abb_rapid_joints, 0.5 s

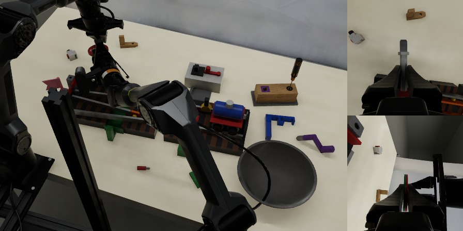R joints 56 134 -88 20 -35 -104, 357 247 156, 65 74 -16, 11 11 99, 6. L joints -6 109 -88 2 60 -23, 426 271 154, 26 2 -97, 33 -94 7, 12. Camera -360 -317 960, 57 25 -78, 40 -92 0
T_ROB_R: MoveAbsJ [56.3,134.3,-87.6,20.1,-35.4,-103.6], vmax, fine, tool0;
T_ROB_R: g_MoveTo 5.8;
T_ROB_L: MoveAbsJ [-5.6,108.8,-88.1,1.8,60.1,-22.5], vmax, fine, tool0;
T_ROB_L: g_MoveTo 11.6;

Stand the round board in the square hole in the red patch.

T_ROB_R: MoveAbsJ [56.3,134.3,-87.6,20.1,-34.5,-103.6], vmax, fine, tool0;
T_ROB_R: g_MoveTo 0.0;
T_ROB_L: MoveAbsJ [-5.6,108.2,-88.8,1.8,61.4,-22.5], vmax, fine, tool0;
T_ROB_L: g_MoveTo 28.3;
